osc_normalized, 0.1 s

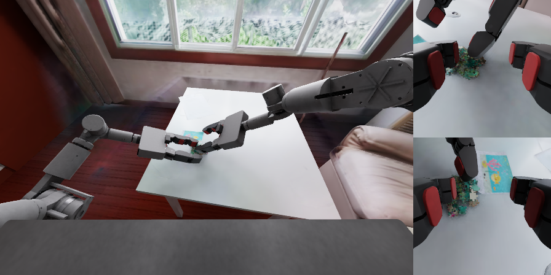R 674 20 43, 33 64 -69, 94 -31 17, 106. L 598 51 46, 11 -89 -45, -98 -18 11, 106. Base. Camera 139 -1 665, 67 0 -75, 0 -100 0

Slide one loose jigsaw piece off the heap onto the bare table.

[-0.009, -0.017, 0.004, 0.000, 0.000, 0.000, -1.00, 0.000, 0.000, 0.000, 0.000, 0.000, 0.000, -1.00, 0.000, 0.000, 0.000]
